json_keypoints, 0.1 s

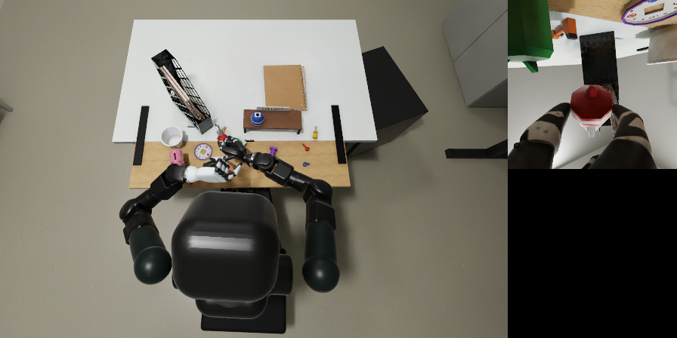R 502 103 116, 78 59 -24, -58 81 10, 42, tips 9 41 211, 15 96 203, -3 55 138, -25 64 135, -47 75 135. L 340 26 300, 54 -84 -9, -68 -50 54, 48, tips 6 41 186, 16 140 186, 25 88 133, 47 96 126, 69 107 120. Camera 31 -35 1120, 32 0 -95, 4 -100 1
{"right": {"points": [409.1, 33.0, 144.6, 520.1, 78.3, 113.3, 484.2, 128.2, 119.4], "thumb": [8.9, 41.3, 210.9], "index": [14.6, 95.7, 203.4], "middle": [-2.5, 54.6, 137.7], "ring": [-25.3, 63.6, 135.3], "little": [-47.3, 75.0, 135.5]}, "left": {"points": [275.4, 126.7, 310.6, 317.5, 9.6, 318.0, 363.2, 43.2, 281.3], "thumb": [5.6, 40.9, 185.8], "index": [15.5, 139.5, 185.7], "middle": [25.2, 88.3, 133.3], "ring": [47.0, 95.6, 126.1], "little": [68.8, 106.5, 120.3]}}

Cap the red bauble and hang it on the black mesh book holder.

{"right": {"points": [427.4, 90.5, 131.6, 532.1, 142.1, 102.1, 521.8, 159.2, 102.2], "thumb": [9.0, 40.9, 210.9], "index": [14.5, 95.2, 203.3]}, "left": {"points": [274.6, 126.7, 309.5, 314.1, 7.8, 319.2, 364.5, 44.4, 279.2], "thumb": [5.7, 41.3, 186.0]}}
